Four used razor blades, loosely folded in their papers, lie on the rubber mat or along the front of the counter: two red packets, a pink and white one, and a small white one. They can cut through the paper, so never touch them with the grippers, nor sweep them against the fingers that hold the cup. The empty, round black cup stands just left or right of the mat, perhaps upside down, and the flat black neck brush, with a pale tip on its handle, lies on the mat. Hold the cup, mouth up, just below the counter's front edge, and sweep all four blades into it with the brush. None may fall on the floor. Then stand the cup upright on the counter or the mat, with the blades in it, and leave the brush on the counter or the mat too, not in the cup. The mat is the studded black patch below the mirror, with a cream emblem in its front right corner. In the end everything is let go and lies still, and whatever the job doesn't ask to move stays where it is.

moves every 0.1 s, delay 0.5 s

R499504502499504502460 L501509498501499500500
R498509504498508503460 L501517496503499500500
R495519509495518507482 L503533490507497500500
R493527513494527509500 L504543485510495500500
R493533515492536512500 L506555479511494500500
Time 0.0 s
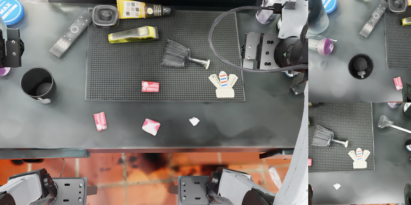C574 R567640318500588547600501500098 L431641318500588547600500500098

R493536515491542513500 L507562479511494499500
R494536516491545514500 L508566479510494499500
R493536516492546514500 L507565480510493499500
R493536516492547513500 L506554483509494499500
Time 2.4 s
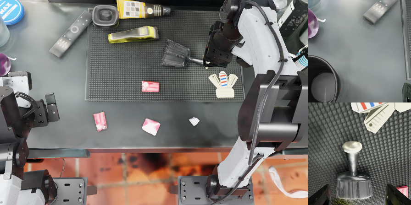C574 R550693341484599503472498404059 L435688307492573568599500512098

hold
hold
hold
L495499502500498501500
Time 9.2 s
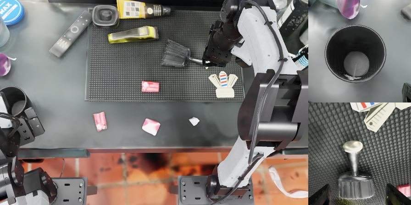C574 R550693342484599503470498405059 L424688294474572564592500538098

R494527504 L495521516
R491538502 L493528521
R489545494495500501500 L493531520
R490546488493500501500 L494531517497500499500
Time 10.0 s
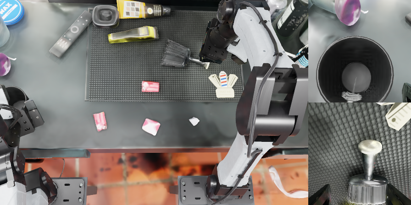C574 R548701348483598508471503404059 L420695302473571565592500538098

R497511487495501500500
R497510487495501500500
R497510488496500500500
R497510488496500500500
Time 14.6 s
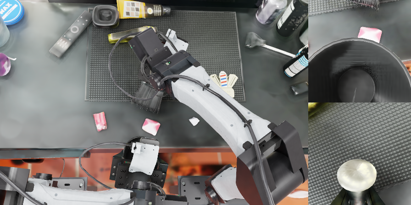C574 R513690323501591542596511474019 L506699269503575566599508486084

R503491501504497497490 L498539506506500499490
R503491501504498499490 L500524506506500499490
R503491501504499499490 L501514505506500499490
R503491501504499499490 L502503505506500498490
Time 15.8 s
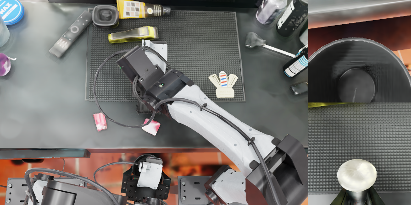C574 R510688320501586551600498501019 L510728264504575566599504489084

hold
hold
hold
hold
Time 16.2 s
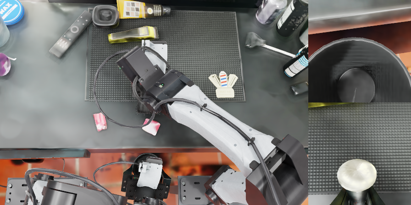C574 R510688320501586551600498501019 L510727265506572569599503488084

R500505501 L501500501
R500510502 L501500502
R500519505 L501500504
R501527507 L500500506
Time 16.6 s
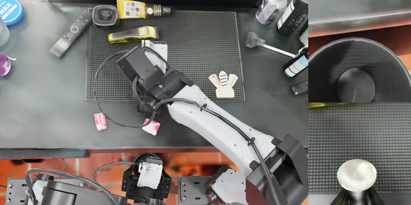C574 R510688320501586551600498501019 L510727266506572570599502488084

R502529501 L499500507
R503529495497499498490 L499499506
R503520485497500498490 L499499506
R502513477 L499499506
R500507472 L499499505
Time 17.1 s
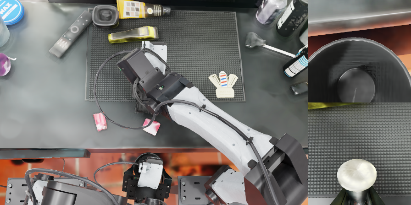C574 R509691322498584554600501501019 L511727266508572569599500488084

R501503473 L499498505
R502502481 L500498504
R503503487 L500498502
R503503493
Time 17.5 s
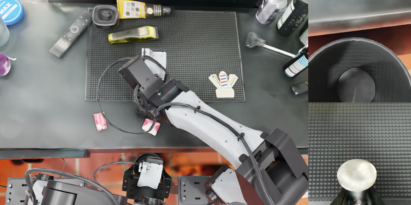C574 R510698318500585552600499503019 L511727266508572569599501488084

R503503496 L501498500
R502503498 L501498500
R502503498
R502503498
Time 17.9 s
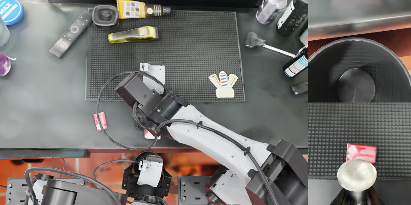C574 R510698310499585552600499504019 L510727267507572569599503488084

R502503499
R501503499
R501503499
R501502499
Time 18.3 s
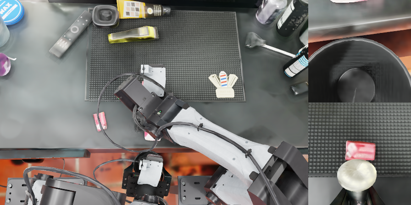C574 R510698310500585553600499502019 L511727267507572569599502488084

R500502499
hold
hold
R500502498 L502500500
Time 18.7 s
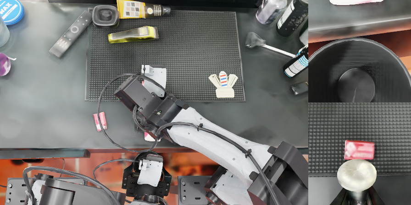C574 R511698310500585552600499501019 L511727267507572569599502488084

R500502496 L503500500
R500502487 L506500501
R501501480 L510500501
R500498472 L511500500
R500495470502502502490 L512500499
R499494471503503503490 L510501499
R500495473503504503490 L508502499
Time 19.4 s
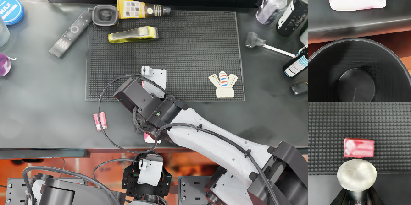C574 R511699308501586551600498502019 L511727268507572569599502488084

R500494483503504503490 L508502499
R499493491503504503490 L508502498
R500485500503505503490 L507502498
R501478504503504503490 L505502498
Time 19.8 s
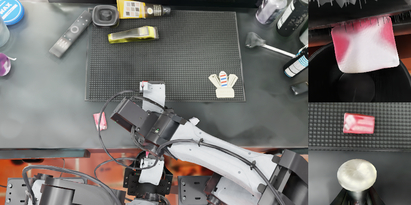C574 R511700296501587550600496504019 L512726268507572569599502488084

R508468511503510505490 L501502499
R514461516504516507490 L498502500
R530465520504527509490 L498501500
R543473520503535509490 L497501500
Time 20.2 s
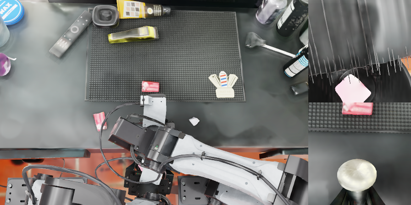C574 R512700290503587550600495502019 L513726268507572569599501488084

R552480519503540509490 L497501500
R553482519503542509490 L497501500
R554485518503542509490 L497501500
R554488517503542509490 L497501500
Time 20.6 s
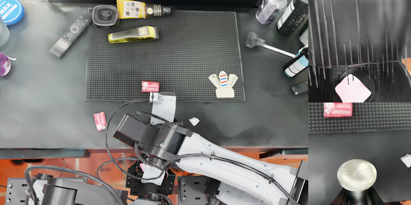C574 R520694292512587547599493488019 L513726268507572569599501488084

R554490516503541508490 L497501500
R555492516502541507490 L497501500
R550499516501536506490 L497501500
R546504516501531505490 L497501500
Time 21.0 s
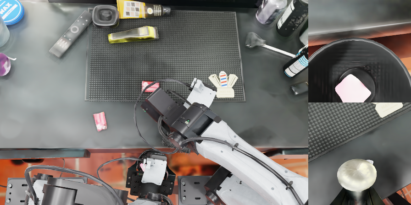C574 R541691297530588536583494444019 L513726268507572569599501488084

R532512515503521504490 L497501500
R521517516504513503490 L497501501
R506517509503506503490 L498501501
R497519499500503502490
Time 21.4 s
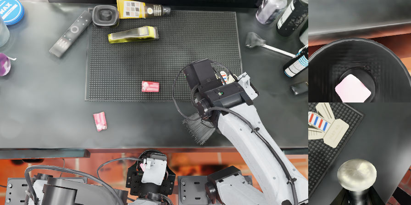C574 R561692300540590516547495412019 L513726268507572569599501488084

R481512495
R470506494
R461502492
R459501490502504501490
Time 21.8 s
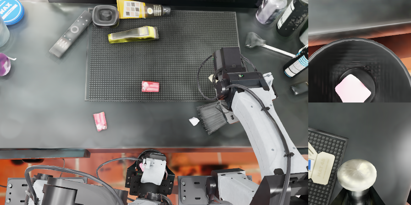C574 R570698305540591511530498405019 L513727268507572569599502488084

R459500494503504501490
R460499497504503501490
R463497507504496502490
R465495516505489503490
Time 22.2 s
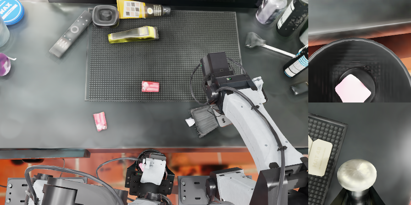C574 R561700302539591510532497405019 L513727268507572569599502488084

R468494523504480503490
R469494527502472503490
R471493527501468502490
R471493524500465501490
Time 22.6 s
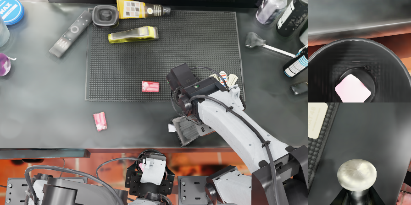C574 R549702297541591511536495407019 L513727268507572569599502488084

R471493520500466500490
R471493518499467500490
R472494515499469500490
R472494513499470501490
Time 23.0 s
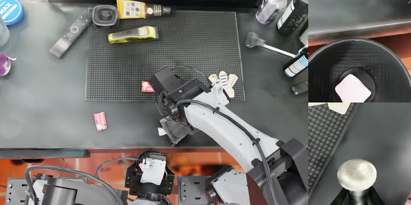C574 R540702302535591521555499417019 L513727268507572569599502488084

R473494510500472501490
R475494508500475501490
R479494506500480501490
R484495505500484501490
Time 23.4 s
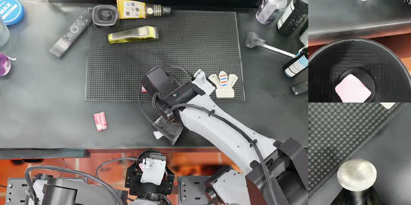C574 R533702305527591531578498438019 L513727268507572569599502488084

R488495505500489501490
R491494505501493502490
R493495505501495502490
R493494505501496502490
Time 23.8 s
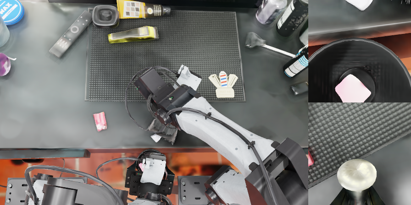C574 R527702306519592535591497458019 L513727268507572569599502488084

R493494505501497502490
R493494505501497502490
R494494505502498502490
R494494505502498502490
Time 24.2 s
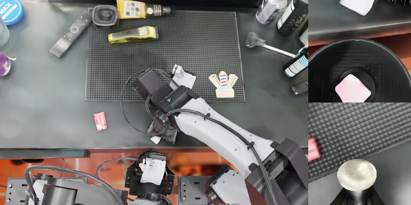C574 R526702306517592536593496464019 L513727268507572569599502488084

R495494505502499502490
R496495504
R498496503
R499498501
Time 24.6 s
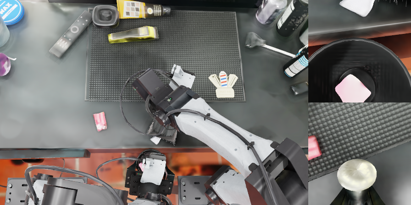C574 R526702306517592535594496466019 L513727268507572569599502488084

R500498501
hold
hold
hold
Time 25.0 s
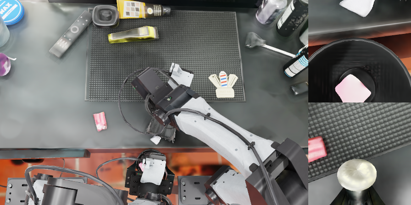C574 R524701307515592536594498467019 L513727268507572569599502488084

hold
R499500496
R497500492
R494500482
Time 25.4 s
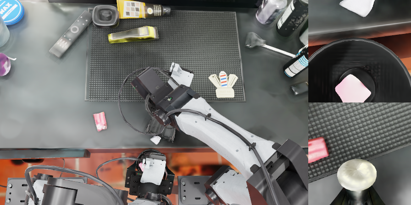C574 R524701307514592537595498467019 L513727268507572569599502488084

R493502474
R494503469499503499490
R497506467499505498490
R502508473499505498490
R506508480499506497490
R512501489499505496490
R514494496499504496490
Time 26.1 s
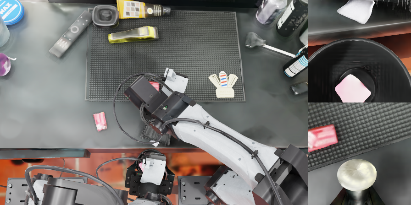C574 R519699301511592538596501471019 L513727268507572569599502488084

R510483514502501497490 L498500500
R504473531504498498490 L495500500
R499473552507492497490 L494500501
R498481563508487494490 L495499501
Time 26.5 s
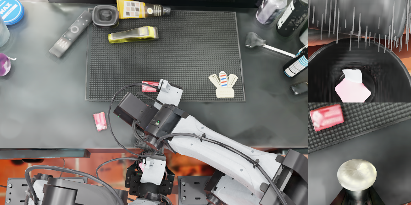C574 R517698295511592538595501470019 L513727268507572569599502488084

R497492571507483490490 L499497500
R498497572506481489490 L501496499
R497500572506480489490 L502496499
R495504570505479489490 L501496500
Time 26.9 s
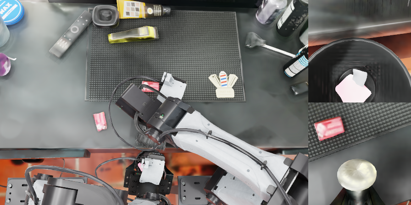C574 R516690303508590542595506469019 L511728268506572569599503488084

R495515559503481491490 L501496500
R496524548501484492490 L502496500
R499531526499489493490 L502496500
R500533511498492495490 L502496499
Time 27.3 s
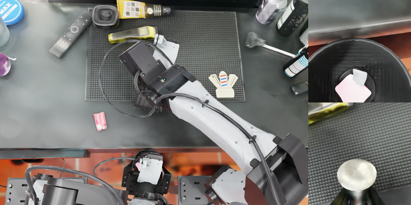C574 R512685329504584555598507483019 L510728268506572569599504488084

R501526489499495496490 L502496499
R505526470498498496490 L502497500
R508524451497500496490 L501498500
R505510444
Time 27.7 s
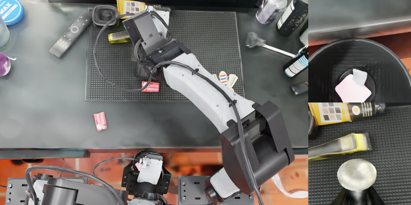C574 R509689347500579562600502498019 L510728268506572569599504488084

R505510441498502499490
R507514442497503499490
R509519444493504498490
R510521445490505498490
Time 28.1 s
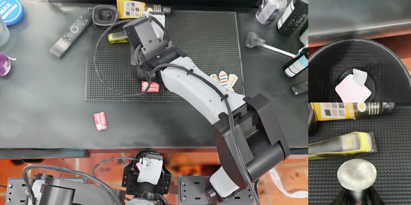C574 R508693343498578563600500503019 L511727268507572569599502488084

R510521452489505499490
R509518459489505499490
R509514470492505500490
R507513478494504500490
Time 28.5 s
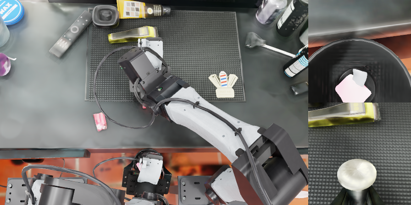C574 R508693324496578562600500506019 L511727268507572569599502488084

R508513484496503499490
R509514487496502498490
R510514489496502498490
R509513490496502498490
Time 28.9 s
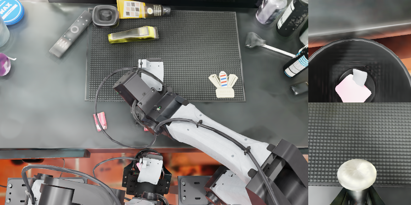C574 R509695312498584555600499504019 L511727268507572569599502488084

R509513490496501497490
R509513490496501497490
R507510492497501498490
R504507495
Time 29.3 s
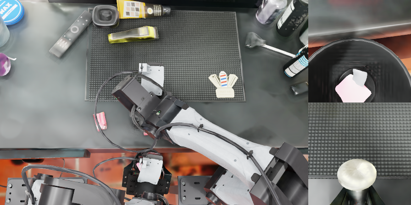C574 R508695311498584554600501503019 L511727268507572569599502488084

R502504497
R501502498
hold
hold
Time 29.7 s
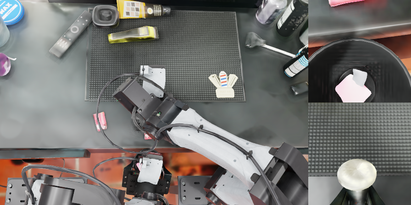C574 R510698309500585553600499502019 L511727268507572569599502488084

hold
hold
hold
R502500498500502500490 L502500500
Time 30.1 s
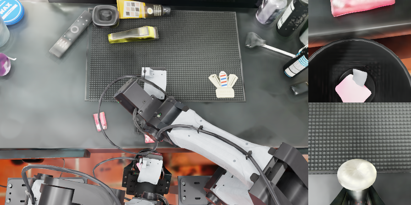C574 R511698308500585552600499501019 L511727268507572569599502488084

R503500496500504500490 L504500500
R507500489500510500490 L507500500
R510499484501516500490 L510500499
R510498479503518500490 L511500499
R508496477505519501490 L512500499
R504496479505515502490 L509501499
R501496482506512503490 L507502500
R500495489505508503490 L506502500
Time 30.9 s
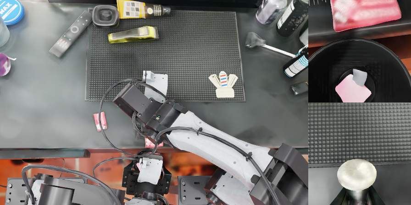C574 R512699303505587549600497496019 L511727268507572569599502488084

R501493496505506502490 L506502500
R500484505505504501490 L506502499
R498477510504502501490 L504503498
R480469519505494502490 L496503497
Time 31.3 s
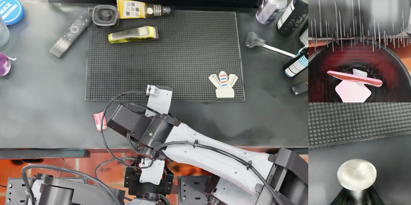C574 R514699294511587548599496484019 L512726268508572569599500488084

R462462528506487504490 L491502494
R445467534504477502490 L481502494
R434478536503470500490 L471502493
R428487536501464498490 L461501495
